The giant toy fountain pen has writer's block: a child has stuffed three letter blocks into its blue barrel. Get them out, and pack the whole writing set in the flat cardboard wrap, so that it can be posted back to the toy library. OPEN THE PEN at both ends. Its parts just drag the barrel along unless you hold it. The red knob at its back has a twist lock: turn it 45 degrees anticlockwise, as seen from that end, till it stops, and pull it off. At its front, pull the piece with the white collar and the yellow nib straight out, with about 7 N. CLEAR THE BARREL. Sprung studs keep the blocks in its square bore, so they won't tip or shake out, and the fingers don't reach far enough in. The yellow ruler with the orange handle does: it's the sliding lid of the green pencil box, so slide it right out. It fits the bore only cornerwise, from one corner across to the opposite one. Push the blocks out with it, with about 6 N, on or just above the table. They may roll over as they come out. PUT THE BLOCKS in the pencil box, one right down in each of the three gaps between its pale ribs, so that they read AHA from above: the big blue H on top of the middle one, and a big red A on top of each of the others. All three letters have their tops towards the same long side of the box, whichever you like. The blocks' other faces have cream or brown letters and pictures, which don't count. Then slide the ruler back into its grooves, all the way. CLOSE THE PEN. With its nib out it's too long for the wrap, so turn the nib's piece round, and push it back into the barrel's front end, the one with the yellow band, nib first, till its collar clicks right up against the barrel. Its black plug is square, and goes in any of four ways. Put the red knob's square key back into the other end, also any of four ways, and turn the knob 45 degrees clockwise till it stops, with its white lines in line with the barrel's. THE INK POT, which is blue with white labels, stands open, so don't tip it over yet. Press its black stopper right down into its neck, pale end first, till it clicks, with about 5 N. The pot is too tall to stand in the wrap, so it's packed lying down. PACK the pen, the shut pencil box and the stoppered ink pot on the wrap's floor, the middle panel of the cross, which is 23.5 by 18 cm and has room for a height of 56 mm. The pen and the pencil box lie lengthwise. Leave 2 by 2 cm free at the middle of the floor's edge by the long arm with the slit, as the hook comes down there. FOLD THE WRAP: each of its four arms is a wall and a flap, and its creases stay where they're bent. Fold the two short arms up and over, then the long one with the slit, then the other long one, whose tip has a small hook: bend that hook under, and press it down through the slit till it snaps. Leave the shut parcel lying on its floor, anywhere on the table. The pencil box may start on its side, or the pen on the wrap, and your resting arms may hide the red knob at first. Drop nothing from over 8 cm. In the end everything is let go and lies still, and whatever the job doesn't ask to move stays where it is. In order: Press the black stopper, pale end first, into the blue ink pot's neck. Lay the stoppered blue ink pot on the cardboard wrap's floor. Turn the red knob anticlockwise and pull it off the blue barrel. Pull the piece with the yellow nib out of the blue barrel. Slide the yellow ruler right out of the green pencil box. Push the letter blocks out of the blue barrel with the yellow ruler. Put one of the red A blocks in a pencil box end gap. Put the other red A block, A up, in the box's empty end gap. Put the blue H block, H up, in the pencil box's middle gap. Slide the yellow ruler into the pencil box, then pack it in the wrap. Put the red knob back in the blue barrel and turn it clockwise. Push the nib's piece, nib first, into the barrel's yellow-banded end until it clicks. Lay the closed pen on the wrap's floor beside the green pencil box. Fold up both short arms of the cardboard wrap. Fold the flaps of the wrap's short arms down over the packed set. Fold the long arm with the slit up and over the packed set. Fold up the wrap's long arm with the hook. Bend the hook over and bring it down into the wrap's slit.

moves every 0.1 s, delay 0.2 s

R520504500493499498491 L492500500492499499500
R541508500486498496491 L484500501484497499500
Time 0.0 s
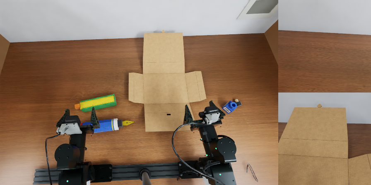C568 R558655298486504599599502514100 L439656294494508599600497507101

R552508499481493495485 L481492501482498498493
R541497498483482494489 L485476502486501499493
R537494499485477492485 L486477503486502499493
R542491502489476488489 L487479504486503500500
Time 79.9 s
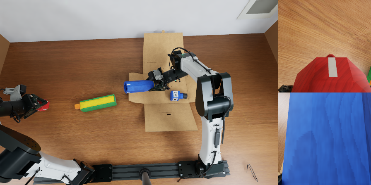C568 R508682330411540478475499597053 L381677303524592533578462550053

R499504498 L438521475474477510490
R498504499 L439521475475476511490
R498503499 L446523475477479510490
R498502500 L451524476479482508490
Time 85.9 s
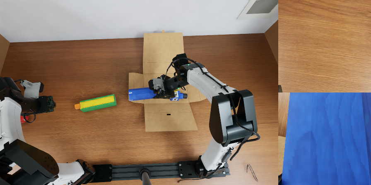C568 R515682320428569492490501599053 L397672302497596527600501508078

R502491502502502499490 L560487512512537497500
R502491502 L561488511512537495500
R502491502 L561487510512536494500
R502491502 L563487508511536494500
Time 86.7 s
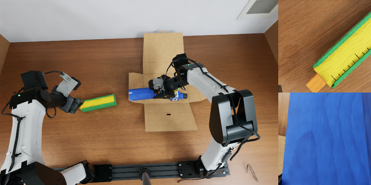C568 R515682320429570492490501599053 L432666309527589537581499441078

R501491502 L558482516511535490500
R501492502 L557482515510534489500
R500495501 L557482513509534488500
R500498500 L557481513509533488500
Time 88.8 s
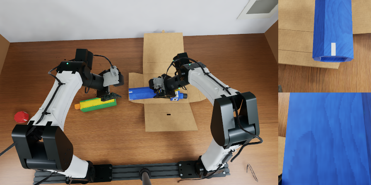C568 R515680320429570493491500600053 L477662317567574507510500401078

L505502498498501497500
L505502498499501497500
L505502498499501497500
L505502498499501497500
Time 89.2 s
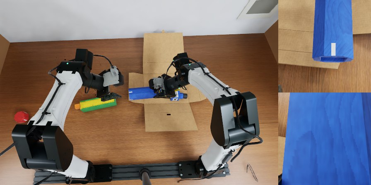C568 R515680320429570493491500600053 L477662317567574507511500401078

L505502498499501497500
L505502498499501497500
L505502498499501497500
L514511498499501497500
L523520499499501497500
L529526496497501498500
L528526495495500498500
L521522496495499499500
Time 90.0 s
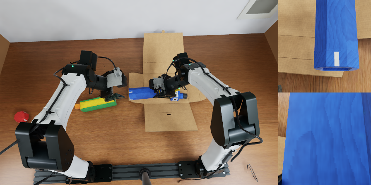C568 R515680320429570493491500600053 L483667318568573508508503400078

L516519497496498499500
L513517498497498500500
L511515497496499500500
L509514497496499500500
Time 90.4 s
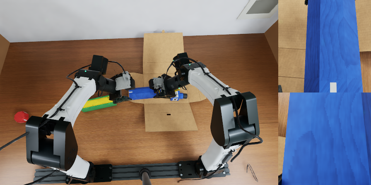C568 R515680320429570493491500600053 L489673318569572508508503400078

L507513499497499501500
L507512499
L507511499
L506512499
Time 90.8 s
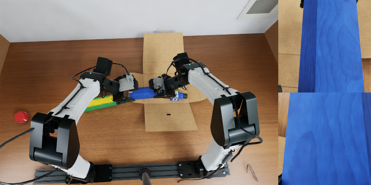C568 R515680320429570493491500600053 L492675318570571506508501400078

L505512499
L503510498
L501508498
L500506499
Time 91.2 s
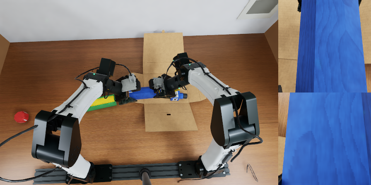C568 R515680320429570493491500600053 L494677318570571506508500400078

L500506499
L500505499
L500506499
L499505499
L499505499
L499505499
L499505499
L499505499
L499505499
L500504500
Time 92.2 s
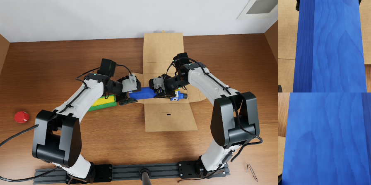C568 R515680320429570493491500600053 L494678317569572506509500400078

L501502500
hold
hold
hold
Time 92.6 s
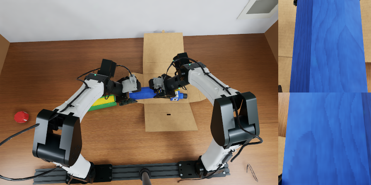C568 R515680320429570493491500600053 L494679317569572506509499400078

hold
L500500500500500500460
L500500500500500500460
L500500500500500500460
L500500499500500499460
L500500499500500499460
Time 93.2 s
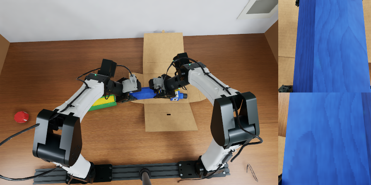C568 R515680319429570493491500600053 L494679317569573506509500400053

L500500499500500499460
R499500500500500501528
R499500500500500501528
R499500500500500501522
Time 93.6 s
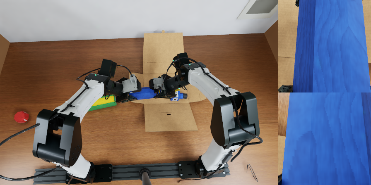C568 R516680319429570493491500600057 L494679317569572506509500400053

R500503500 L502494501
R501506500 L503492501501501497490
R501506499 L503492501501501497490
R512493504500501498500 L488482506505501500490
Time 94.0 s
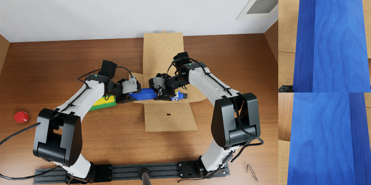C568 R515678320428569494491499600079 L493681317567574506510499400053

R523481508502501498500 L473472510509501502490
R529471507504502495500 L466470511511503504490
R528470503506502493500 L465466517515504504490
R519481499505501492500 L478465516516505502490
R514488496504502489500 L485467513516505501490
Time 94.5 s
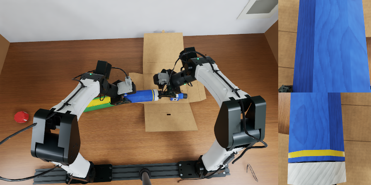C568 R521668321428570497493497600079 L484681315562578502510495401053

R511493493502503487500 L489469511514504501490
R510495492500503487500 L490470511512503500490
R508497494500504489500 L494476509509503499490
R506502496499503490500 L499481507508502498490
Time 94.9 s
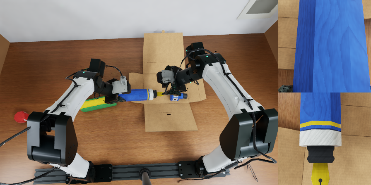C568 R524660320433574503494491599079 L480680316560580504507500400053

R506505496498503491500 L501484506506502498490
R506506496497503492500 L502486503504502498490
R506506497497503493500 L502488503504502497490
R505509497497503494500 L502487504504501497490
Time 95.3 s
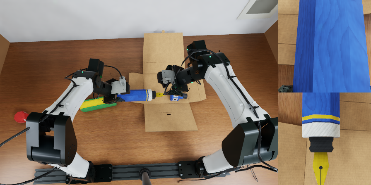C568 R525658319437577505495489599079 L480680316560580504506501400053

R505513496496502495500 L501487503504501497490
R505517495495502495500 L501487503504501497490
R505518495495501496500 L501487503504501497490
R505518494495501496500 L502487503504501497490
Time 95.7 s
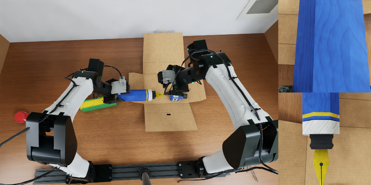C568 R525658319437578506496489599079 L480680316560580504506501400053

R505518494495501496500 L502487503504501497490
R505518495495501496500 L502488503504502498490
R505518494495501496500 L502488503504501498490
R505518494495501496500 L502488503504501497490
R505518494495501496500 L502487503503501497490
R505518494494501496500 L502488503503501497490
R505518494494501496500 L502488503504501498490
R504516495495501496500 L502487503504501497490
R504516495495501496500 L502488503504501497490
R504516495495501496500 L502488503503501498490
R504516495495501496500 L502488503503501498490
R504516495495501496500 L502487503504501497490
R503513497496501497500 L501487504504501497490
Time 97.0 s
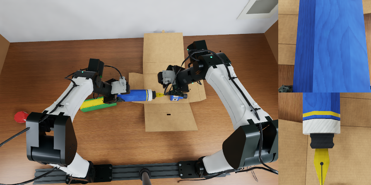C568 R525659318438578505496490599079 L480680316560580504506501400053

R503512497496501497500 L502488503504501497490
R502512497496501497500 L502488503504501498490
R502511497496501498500 L502488503503501497490
R502511497496501498500 L502488503503501497490
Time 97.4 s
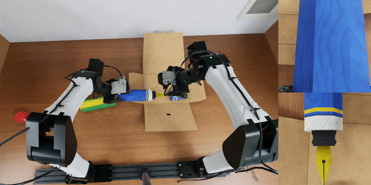C568 R526659318439579505496490599079 L480680316560580504506501400053

R502511497496501498500 L502488503503501497490
R502511497496501498500 L502488503504501497490
R502511497496501498500 L502487503504501497490
R502511497496501498500 L502488503503501498490
R501510498497501498500 L502488503503501498490
R501508499497501498500 L502488503503501497490
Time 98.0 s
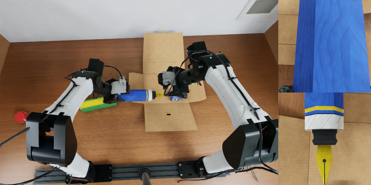C568 R526660318439579505496491600079 L480680316560580504505501400053

R500506500 L502488504504501497490
R500505500 L502488504504501497490
R499505500 L502488503503501497490
R499504500 L502488503503501497490
